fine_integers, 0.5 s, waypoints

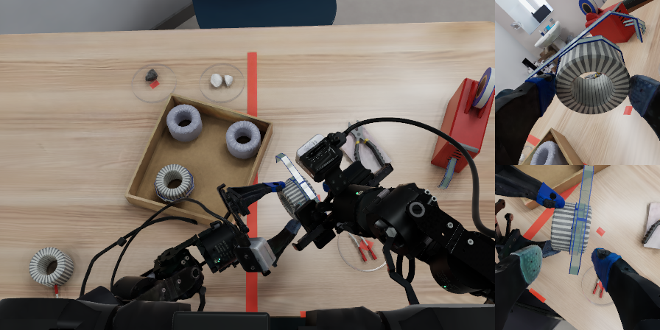R 231 -82 200, 40 38 -83, 66 -75 -2, 43. L 244 -50 136, 55 -83 0, -63 -42 -66, 62. Camera -1 -11 865, 39 3 -92, 2 -100 -3
23098,-8236,19986,-26292,-9893,-7860,4312,24352,-5050,13598,13829,-15765,20745,6196

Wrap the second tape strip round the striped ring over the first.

20768,-6971,19856,-22503,-12063,-8911,5986,22194,-4034,13796,10932,-16620,19127,4637
